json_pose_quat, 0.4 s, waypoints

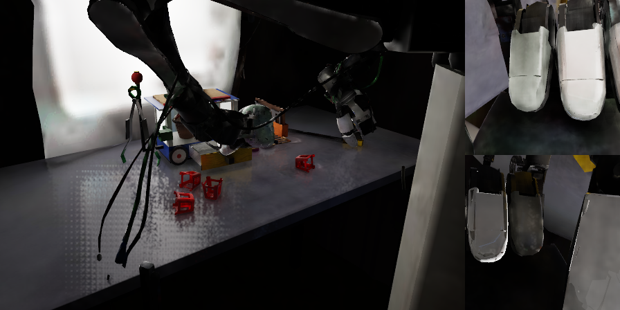R 333 -359 16, 10 3 -99, -31 95 0, 35, tips 41 100 68, 43 40 74, 27 74 5, 41 73 -7, 56 69 -19. L 390 53 74, 40 -8 -91, -18 -98 1, 27, tips 34 -100 73, 36 -47 76, 19 -74 13, 33 -75 -3, 47 -74 -14. Camera -288 583 412, 73 -56 -38, -61 -79 0
{"right": {"position": [0.333, -0.359, 0.016], "rotation": [0.050, -0.158, 0.986, 0.007], "gripper": 0.035, "thumb": [0.041, 0.100, 0.068], "index": [0.043, 0.040, 0.074], "middle": [0.027, 0.074, 0.005], "ring": [0.041, 0.073, -0.007], "little": [0.056, 0.069, -0.019]}, "left": {"position": [0.390, 0.053, 0.074], "rotation": [0.022, 0.974, -0.089, 0.205], "gripper": 0.027, "thumb": [0.034, -0.100, 0.073], "index": [0.036, -0.047, 0.076], "middle": [0.019, -0.074, 0.013], "ring": [0.033, -0.075, -0.003], "little": [0.047, -0.074, -0.014]}}

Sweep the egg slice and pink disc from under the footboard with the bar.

{"right": {"position": [0.332, -0.359, 0.010], "rotation": [0.047, -0.157, 0.987, 0.010], "gripper": 0.000, "thumb": [0.041, 0.090, 0.066], "index": [0.042, 0.049, 0.071]}, "left": {"position": [0.391, 0.054, 0.076], "rotation": [0.022, 0.974, -0.088, 0.207], "gripper": 0.033, "index": [0.036, -0.048, 0.076]}}
